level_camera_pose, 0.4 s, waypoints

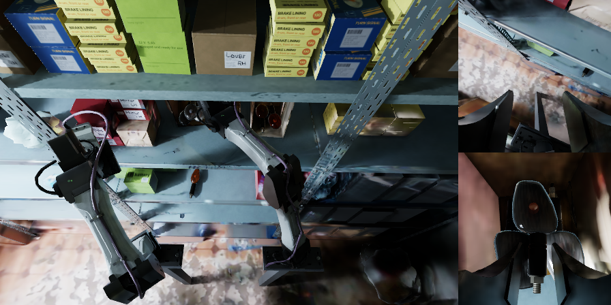R -19 718 639, 15 49 86, 99 -1 -17, 35. L -382 671 371, -28 68 67, 92 -1 39, 59. Camera 1143, 0 84 54, 100 -1 0
R495680410515549586599499483035 L405668343472568567592499539059

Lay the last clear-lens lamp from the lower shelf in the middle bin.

R493674389515551584599498484035
